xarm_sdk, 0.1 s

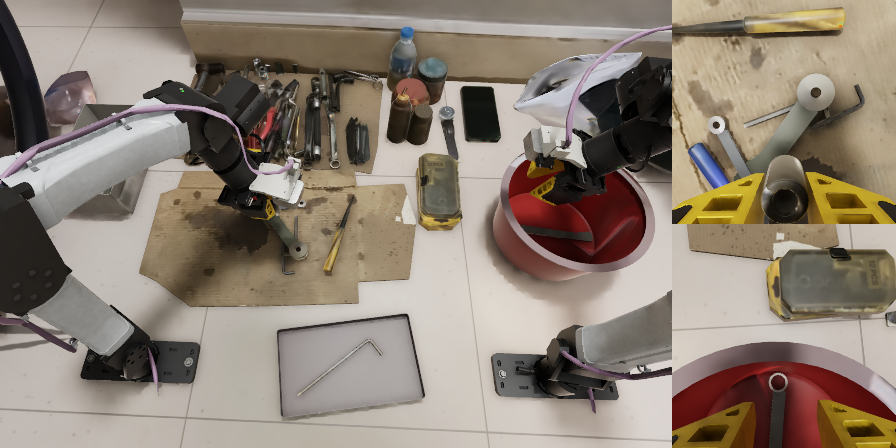R 284 -316 175, 8 52 -85, 100 -3 7, 32. L 257 136 127, -6 -35 -94, -96 26 -3, 19. Camera -83 -6 722, 46 4 -89, 4 -100 -2
right.set_servo_cartesian([284.2, -315.8, 174.6, 175.3, -31.4, 90.6])
right.set_gripper_position(285)
left.set_servo_cartesian([257.0, 136.2, 126.6, -177.9, -20.6, -105.8])
left.set_gripper_position(173)

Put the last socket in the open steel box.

right.set_servo_cartesian([290.6, -288.9, 167.9, 176.5, -30.5, 88.4])
right.set_gripper_position(287)
left.set_servo_cartesian([259.0, 169.2, 123.5, -180.4, -19.8, -102.7])
left.set_gripper_position(0)
